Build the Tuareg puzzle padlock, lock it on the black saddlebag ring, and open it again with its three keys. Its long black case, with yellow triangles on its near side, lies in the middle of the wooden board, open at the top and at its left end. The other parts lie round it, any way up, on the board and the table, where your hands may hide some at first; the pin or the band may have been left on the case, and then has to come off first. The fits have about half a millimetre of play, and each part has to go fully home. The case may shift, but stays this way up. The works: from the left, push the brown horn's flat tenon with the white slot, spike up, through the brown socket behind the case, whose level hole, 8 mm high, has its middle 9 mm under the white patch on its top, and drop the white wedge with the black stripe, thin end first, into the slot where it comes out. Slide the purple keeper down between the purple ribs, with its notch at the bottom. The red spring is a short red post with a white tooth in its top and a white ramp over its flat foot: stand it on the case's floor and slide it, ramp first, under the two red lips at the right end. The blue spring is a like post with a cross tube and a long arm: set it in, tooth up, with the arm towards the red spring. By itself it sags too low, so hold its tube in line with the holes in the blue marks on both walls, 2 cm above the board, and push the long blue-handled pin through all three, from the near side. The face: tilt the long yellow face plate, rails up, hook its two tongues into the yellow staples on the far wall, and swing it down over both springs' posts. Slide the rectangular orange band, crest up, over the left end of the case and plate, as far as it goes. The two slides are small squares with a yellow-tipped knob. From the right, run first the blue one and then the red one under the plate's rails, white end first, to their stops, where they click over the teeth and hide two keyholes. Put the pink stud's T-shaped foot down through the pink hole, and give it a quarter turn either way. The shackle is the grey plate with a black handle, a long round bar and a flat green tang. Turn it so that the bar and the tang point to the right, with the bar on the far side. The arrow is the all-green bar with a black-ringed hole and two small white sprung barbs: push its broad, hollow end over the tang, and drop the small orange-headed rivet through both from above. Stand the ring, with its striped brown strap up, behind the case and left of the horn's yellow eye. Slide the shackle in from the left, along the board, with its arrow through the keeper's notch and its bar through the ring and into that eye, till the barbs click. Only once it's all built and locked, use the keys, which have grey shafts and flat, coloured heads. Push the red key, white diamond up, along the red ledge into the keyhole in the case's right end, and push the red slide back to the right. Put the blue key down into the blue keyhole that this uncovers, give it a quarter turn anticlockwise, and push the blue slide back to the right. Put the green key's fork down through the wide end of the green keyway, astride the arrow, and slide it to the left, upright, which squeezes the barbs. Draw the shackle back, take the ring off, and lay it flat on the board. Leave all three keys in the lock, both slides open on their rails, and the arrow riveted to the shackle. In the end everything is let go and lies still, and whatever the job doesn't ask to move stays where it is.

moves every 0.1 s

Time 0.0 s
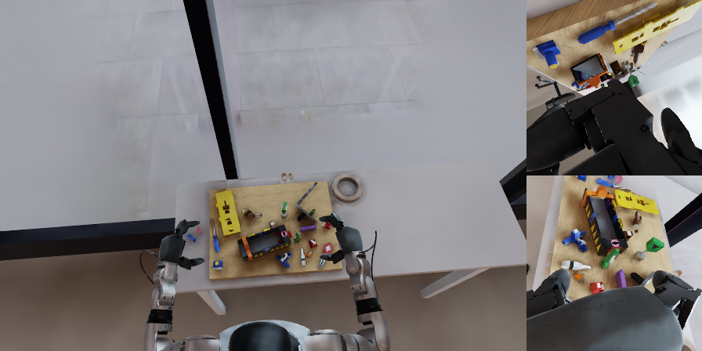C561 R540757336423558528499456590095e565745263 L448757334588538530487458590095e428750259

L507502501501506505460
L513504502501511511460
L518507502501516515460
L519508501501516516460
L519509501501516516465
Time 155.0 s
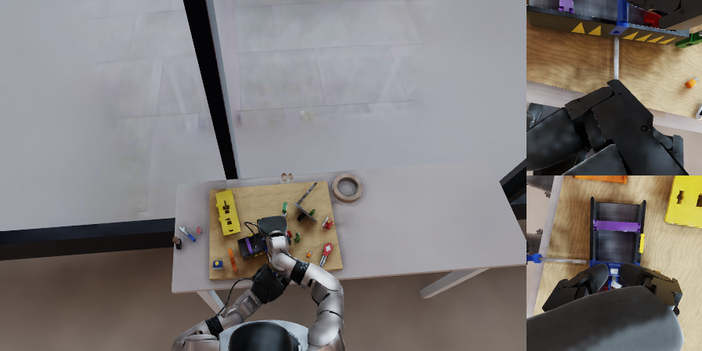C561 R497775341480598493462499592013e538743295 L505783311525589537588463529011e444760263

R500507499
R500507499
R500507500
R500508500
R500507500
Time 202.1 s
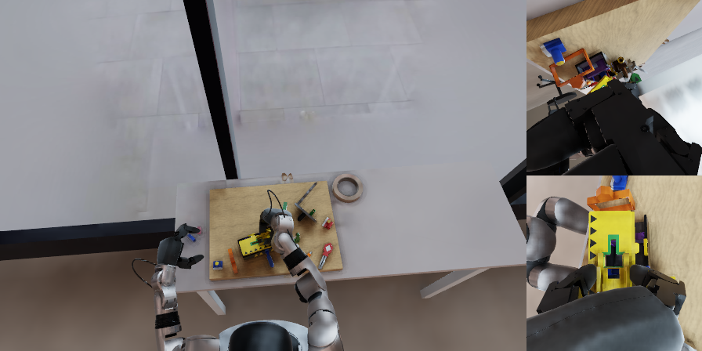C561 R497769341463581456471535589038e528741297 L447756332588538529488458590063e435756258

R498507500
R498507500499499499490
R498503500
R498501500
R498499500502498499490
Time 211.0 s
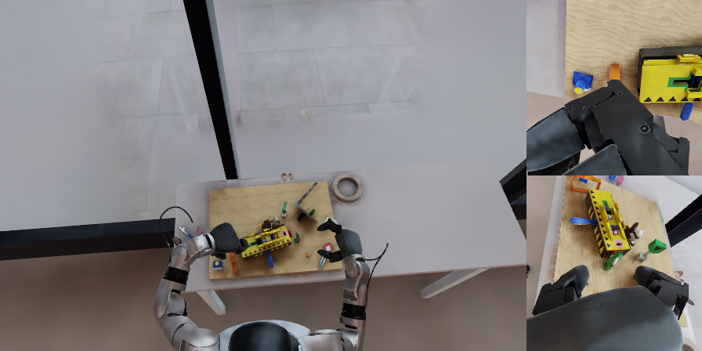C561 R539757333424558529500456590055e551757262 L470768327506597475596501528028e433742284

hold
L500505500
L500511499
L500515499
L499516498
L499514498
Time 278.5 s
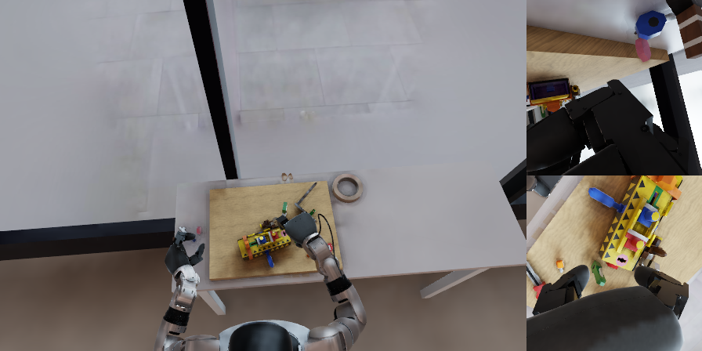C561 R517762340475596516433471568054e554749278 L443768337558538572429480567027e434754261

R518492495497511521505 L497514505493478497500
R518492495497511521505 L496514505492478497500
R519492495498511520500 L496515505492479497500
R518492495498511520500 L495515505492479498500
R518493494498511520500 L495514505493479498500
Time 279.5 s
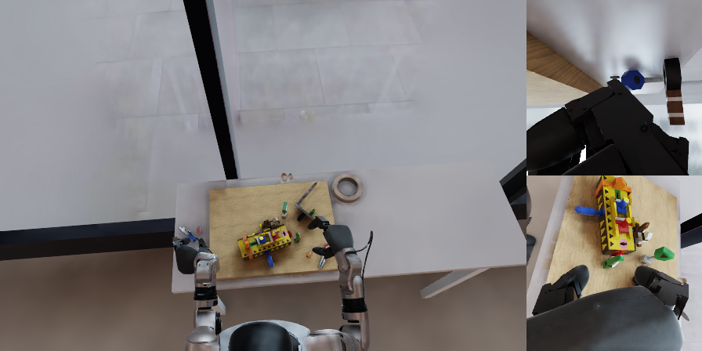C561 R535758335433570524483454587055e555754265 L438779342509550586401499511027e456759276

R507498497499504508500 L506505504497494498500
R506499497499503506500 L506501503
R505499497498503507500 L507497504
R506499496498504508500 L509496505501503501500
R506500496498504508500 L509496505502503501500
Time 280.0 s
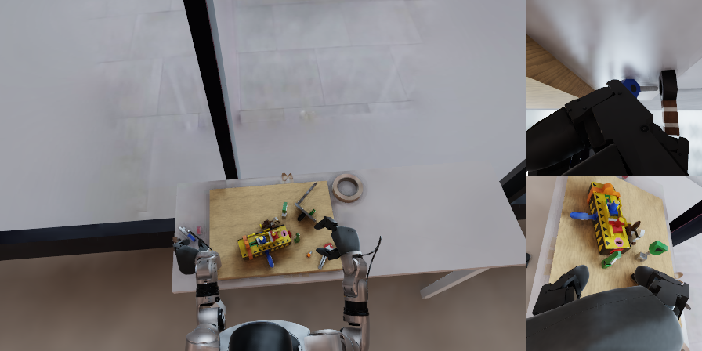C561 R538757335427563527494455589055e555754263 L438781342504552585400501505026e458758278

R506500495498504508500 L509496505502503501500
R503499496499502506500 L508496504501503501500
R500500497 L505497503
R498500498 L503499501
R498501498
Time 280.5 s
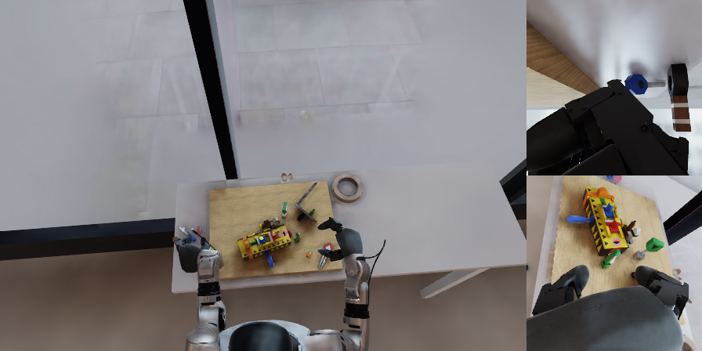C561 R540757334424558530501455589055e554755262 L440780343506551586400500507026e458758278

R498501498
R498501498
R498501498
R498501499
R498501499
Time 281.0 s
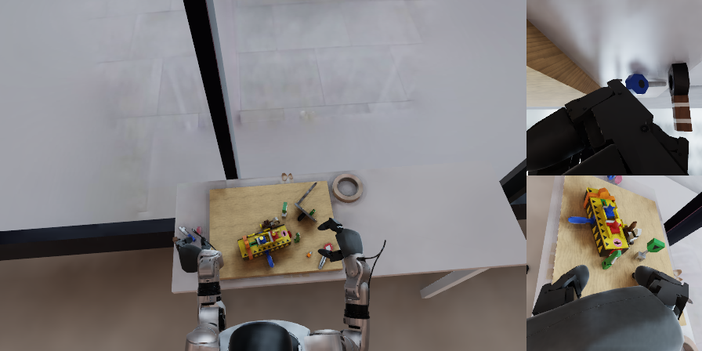C561 R540757334424558529500455590055e554755262 L440780343506551586400500507026e458758278

hold
hold
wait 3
L500499512
L500499522
L499500525
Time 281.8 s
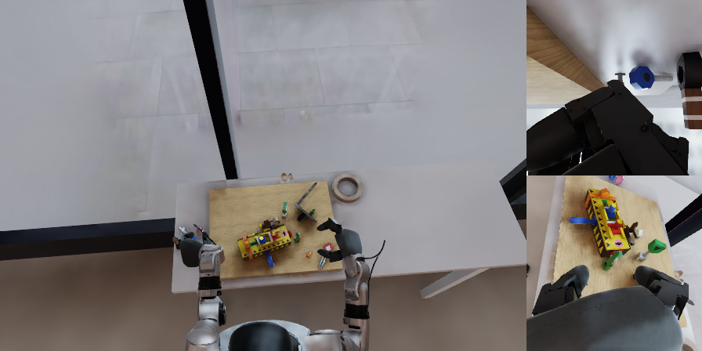C561 R539757334424558529500456590055e554755262 L441779348507551586400500508026e458756282

L497502515
L497507510
L498509509
L498509509
L498507508
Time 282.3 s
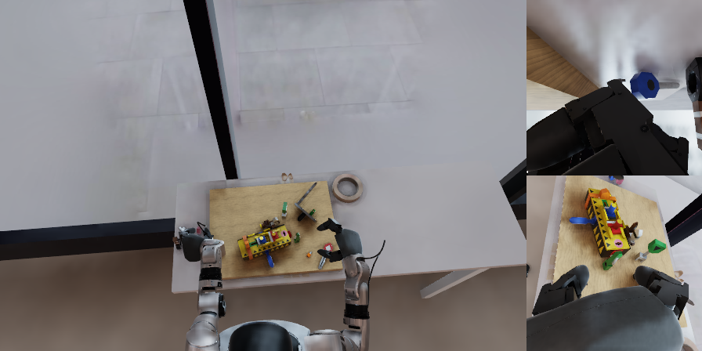C561 R539757334424558529500456590055e554755262 L441783352507552585400500508026e458753286

L497504506
L497503505
L498503505
L498503506
L498502505502499500487
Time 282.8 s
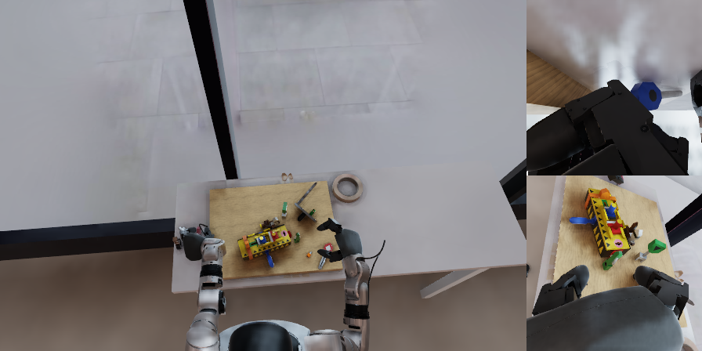C561 R539757334424558529500456590055e554755262 L441786354507552585400500508025e458751288

L498502504501499500487
L498499503501500500479
L499498503501500500484
L498496503501500501493
L498497502
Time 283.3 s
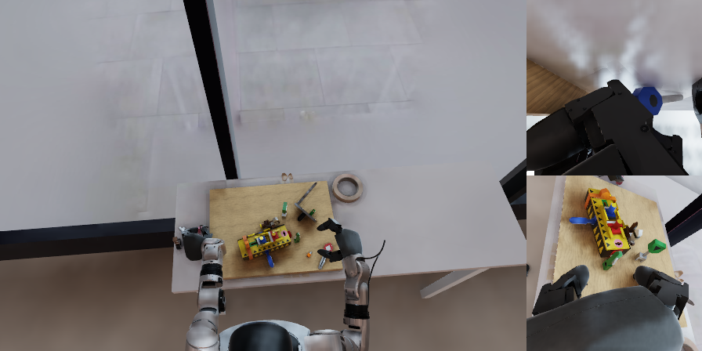C561 R539757334424558529500456590055e554755262 L441787354507552585400501507008e458750289

L498497502
L498496502
L498497502
L499498502
hold
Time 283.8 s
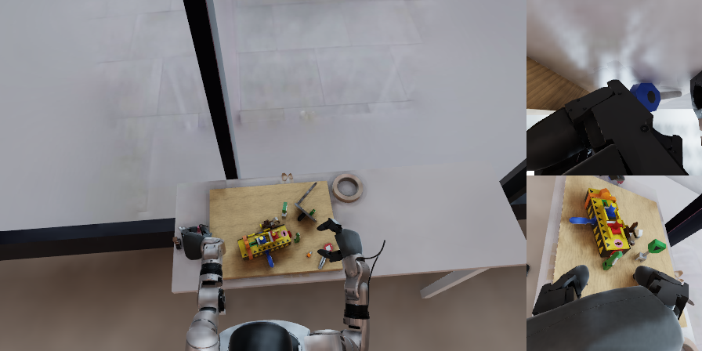C561 R539757334424558529500456590055e554755262 L440786354506551586400500507008e458750289

hold
hold
L501489498500502501496
L502478497500504503496
L504480494499509509496
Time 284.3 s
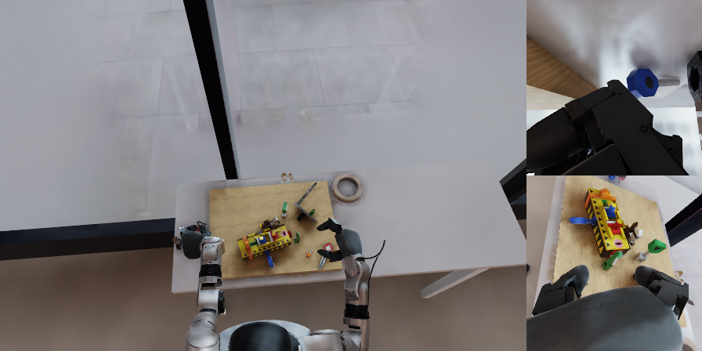C561 R539757334424558529500456590055e554755262 L440782354507551586401498510008e458751288

L506488492497513514496
L508495490496516516496
L509497491496516516496
L510499491497516516496
L510500490497516517496
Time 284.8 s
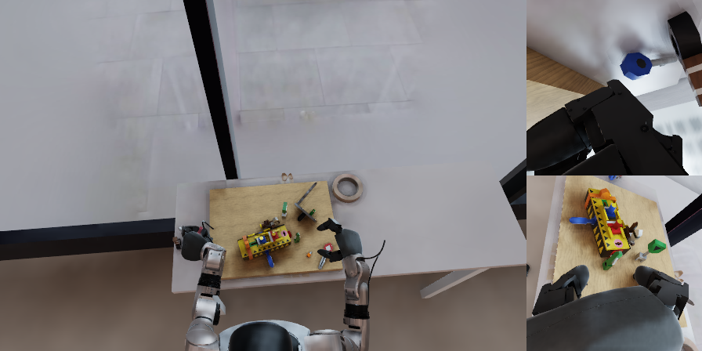C561 R539757334424558529500456590055e554755262 L443779350513557581408476532008e454755282

L510500490496516517496
L510500490496516516496
L509501489496516516496
L508502489496516516496
L508502489496515516496
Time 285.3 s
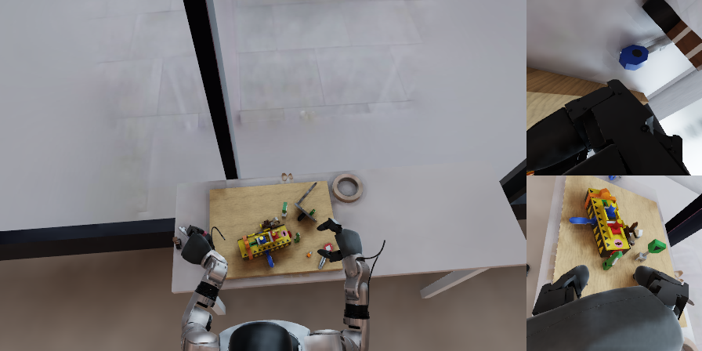C561 R539757334424558529500456590055e554755262 L446778347517565574428457554008e448756278

L509503489496515516496
L508503488496515516496
L507502488496515516496
L507502488496515515496
L507503488496515515496
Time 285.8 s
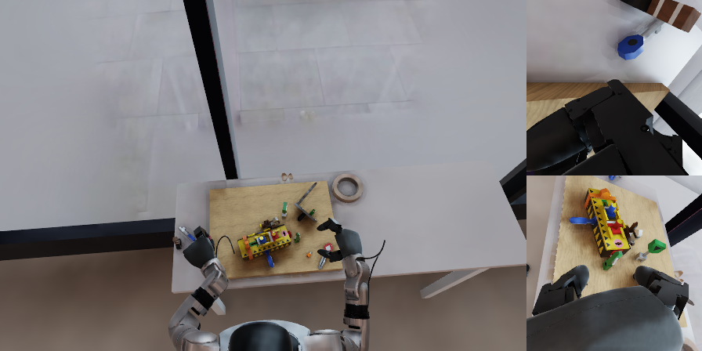C561 R539757334424558529500456590055e554755262 L450778342517573566456445571008e441754275

L506503488496514516496
L506503488496514516496
L506501489497514516496
L506500490497514516496
L506500491497514516496
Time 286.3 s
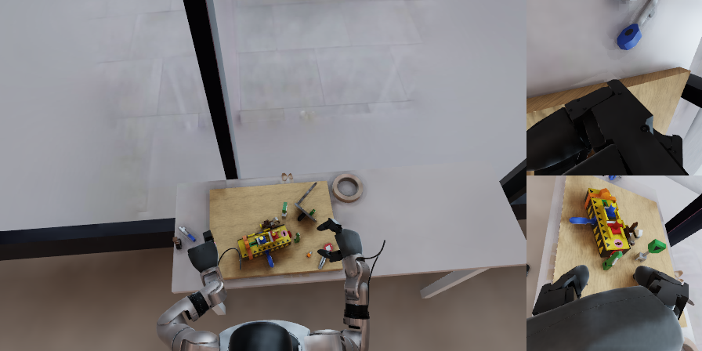C561 R539757334424558529500456590055e554755262 L453779338513580558489443581008e435750275

L506500491497514516496
L505500490497514516496
L505500490497514516496
L505500490497514515496
L505501490498514516496
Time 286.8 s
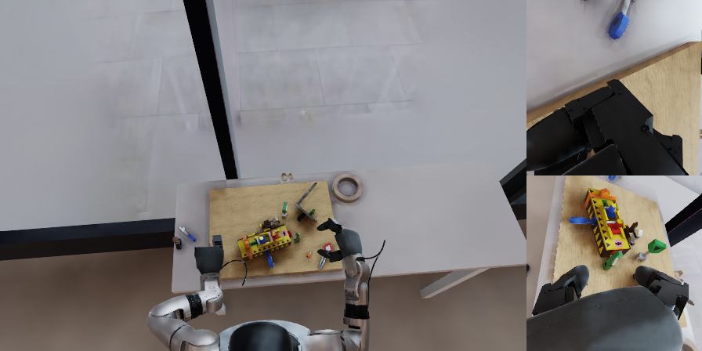C561 R539757334424558529500456590055e554755262 L457779334507585552522448583008e430743278

L505501490498514516496
L505501490497514516496
L504500490497514516496
L504501490497514516496e497489505
L504501490497514516496e498489505
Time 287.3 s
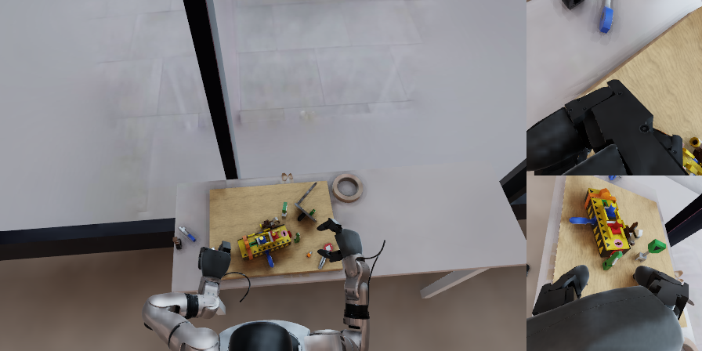C561 R539757334424558529500456590055e554755262 L459779329497589546552462576008e429737283

L506500491498515516496
L507499491498515516496
L505501490497514516496
L504501490497514516496
L505501490497514516496
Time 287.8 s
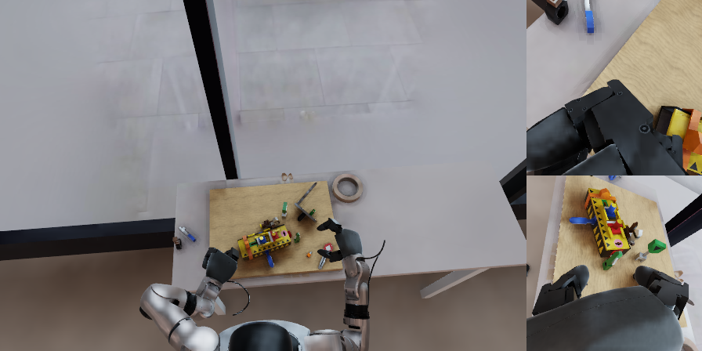C561 R539757334424558529500456590055e554755262 L462778326486588545576481562008e430730288

L505503489497515516496
L505503489497515516496e502492505
L503507492498510512496e499501499
L505509496500507507496
L503510500501504504496
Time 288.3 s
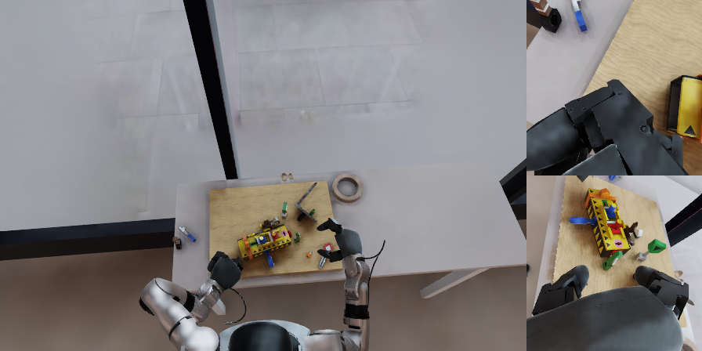C561 R539757334424558529500456590055e554755262 L464781322477587544588499548008e431728290

L502508501501503502496
L501508501501502502496
L501508501
L501508501e497510493
L500505502e495508492
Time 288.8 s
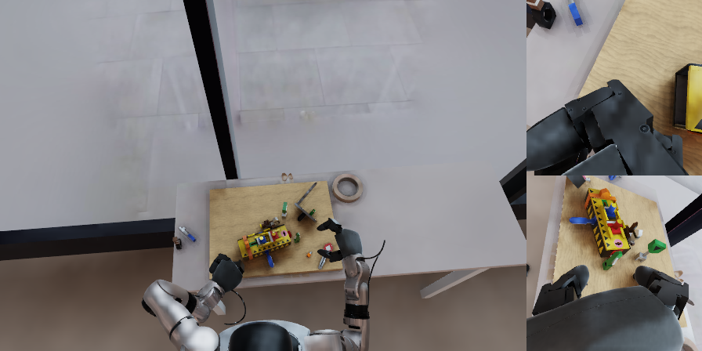C561 R539757334424558529500456590055e554755262 L464785321476587544589502545008e431730289

L501500504
L501498505
L500499503
L499499503
L500499502
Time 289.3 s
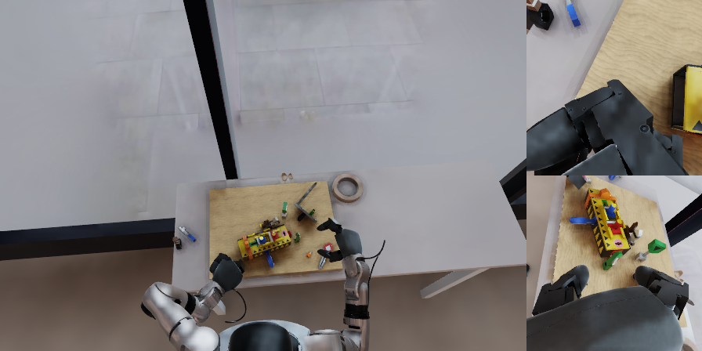C561 R539757334424558529500456590055e554755262 L464785321476586545589501545008e431731288

hold
hold
L500500501
L500501501
hold
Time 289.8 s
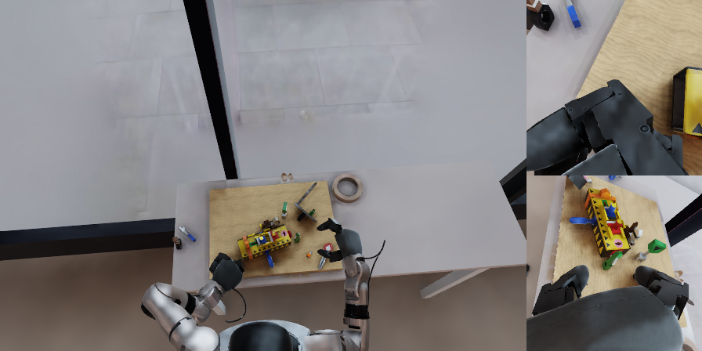C561 R539757334424558529500456590055e554755262 L464785322476586545589501545008e431731288

hold
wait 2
L500502500
L500502500
L499502500
hold
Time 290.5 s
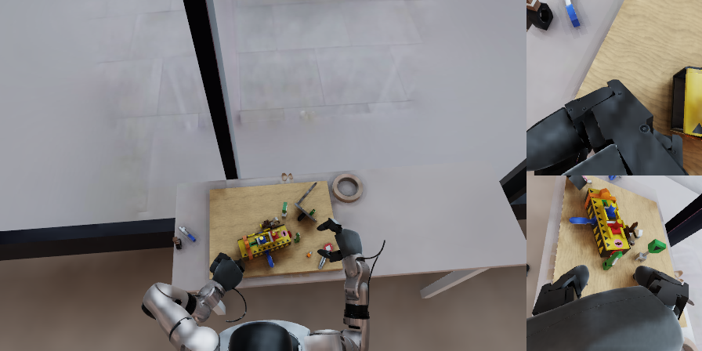C561 R539757334424558529500456590055e554755262 L464785322476586545589501545008e431732288

hold
hold
L500501500500500500518
L500500500500500500518
L500500500500500500514
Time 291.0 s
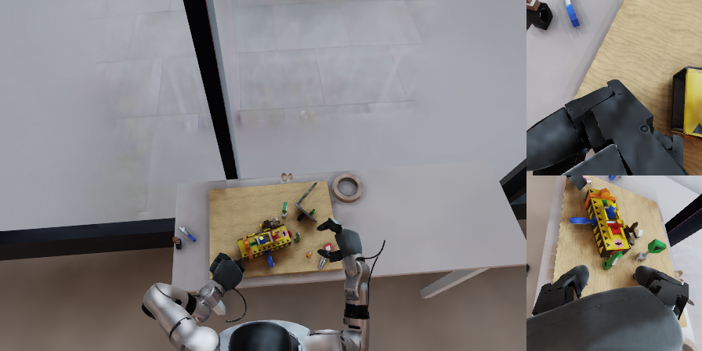C561 R539757334424558529500456590055e554755262 L464785322477586546589500545012e431732288

L500500500499500500509
L499500500499500501507
L500500500500500501506
L500500500500500500505
L499500500500500500505
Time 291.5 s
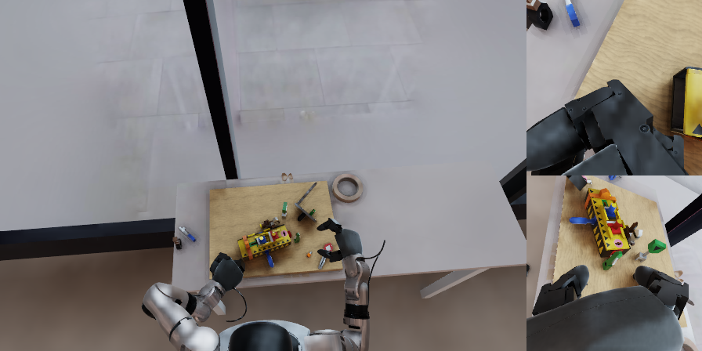C561 R539757334424558529500456590055e554755262 L464785322476586545589501546015e431732288

L500500500500500500505
L500500500500500500505
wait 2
L501492498
L502485496
L504478495
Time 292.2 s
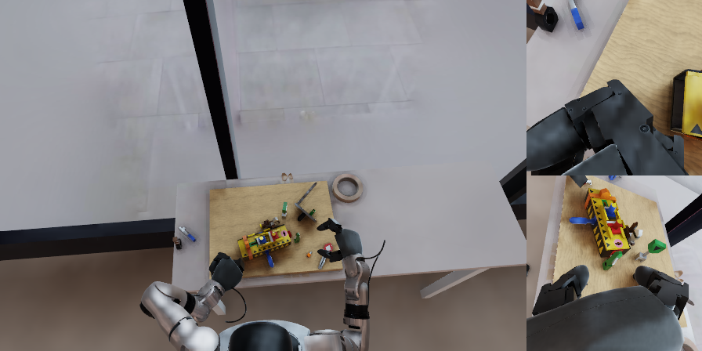C561 R539757334424558529500456590055e554755262 L464782321475586544589502546016e430730288

L505477494
L504485496
L503493497e496498496
L501498499e496501496
L503497500
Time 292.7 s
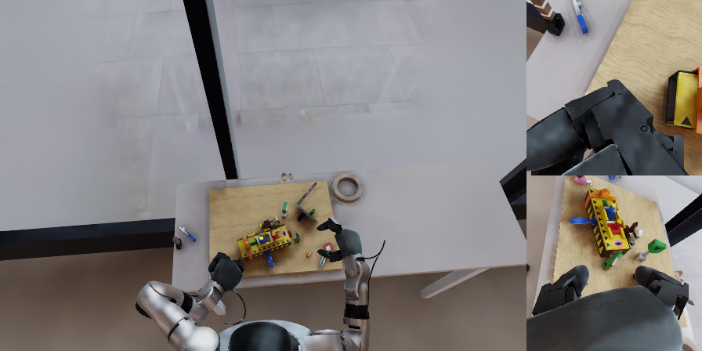C561 R539757334424558529500456590055e554755262 L464778320475586544588502547016e429727288

L503497501
L502498500
L502498500
L502499500
hold
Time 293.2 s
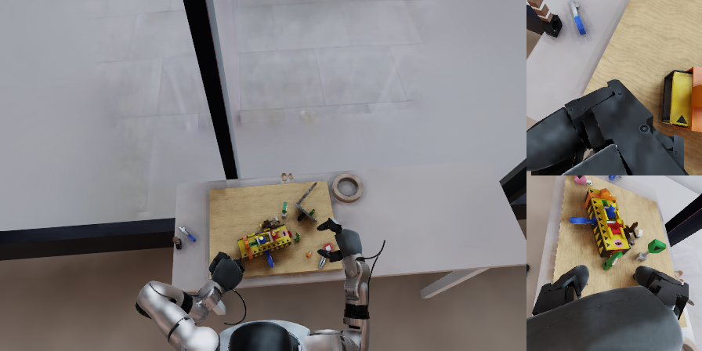C561 R539757334424558529500456590055e554755262 L465778320476586545589501546016e429727288

hold
hold
hold
L497497502498497493540
L494494504496495486540
L491493504493493481534
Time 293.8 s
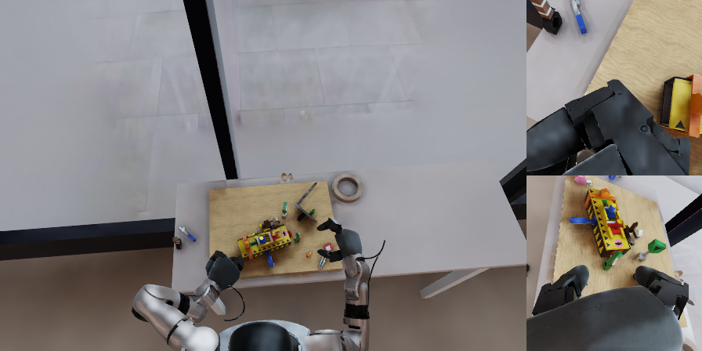C561 R539757334424558529500456590055e554755262 L463776321483589543587493549039e426726285

L494492504492493479523
L495491505492493478515
L495491505493493478511
L495491505493494478508
L495490505493494478507
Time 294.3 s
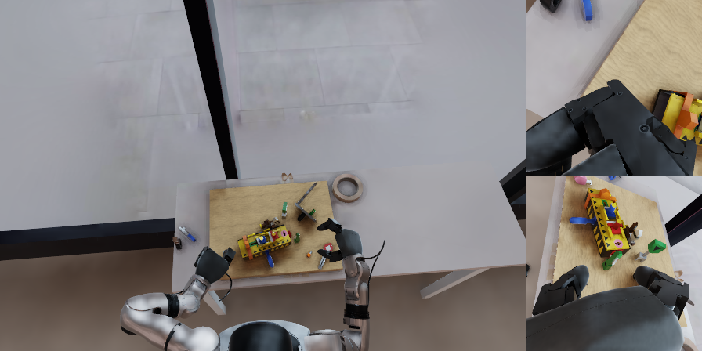C561 R539757334424558529500456590055e554755262 L460772323508594533576473559052e421722278

L494490506493493478506
L493491506493492478505
L493490506493492478505
L493490506493492478505
L493489506494492478505
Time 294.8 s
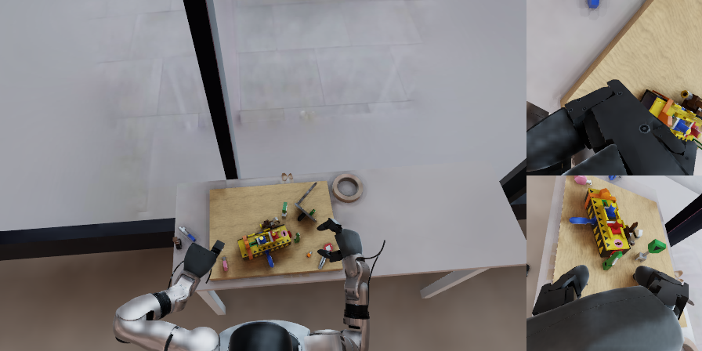C561 R539757334424558529500456590055e554755262 L457769325533590527558458570053e419719273

L492489507494492478505
L491489507494492478505
L491489507494492478500
L491488507494492478500
L490488508494491478500
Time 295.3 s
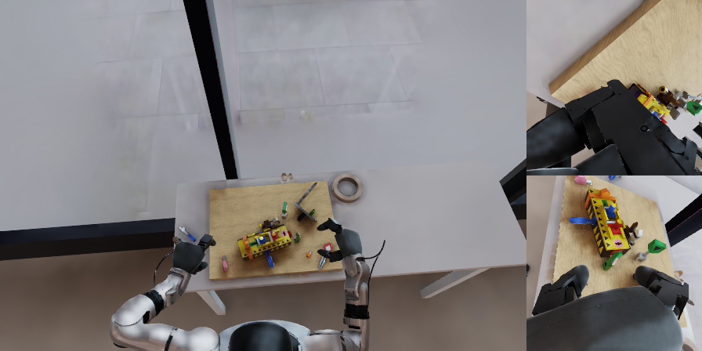C561 R539757334424558529500456590055e554755262 L454765327557579523536451579053e418717271

L490487508494491478500
L489487508494491478500
L489487508494491478500
L489487509495491478500
L489486509495491478500
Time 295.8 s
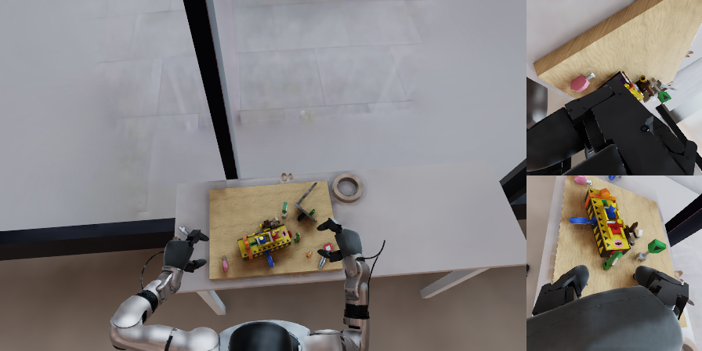C561 R539757334424558529500456590055e554755262 L451761329576561523512451587053e417717270

L488486509495490478500
L489486509494490477500
L489486509495491477500
L492489508497493485500
L494492506500496492500
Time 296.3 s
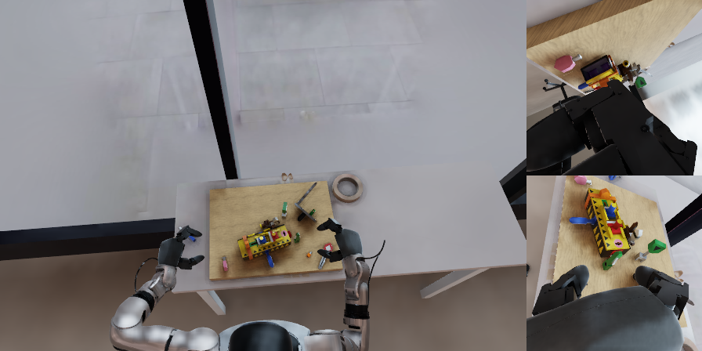C561 R539757334424558529500456590055e554755262 L448758331587541527491459591053e417718270

L496494504501497497500
L496495504501498498500
L496496503
L496496503
L497496502
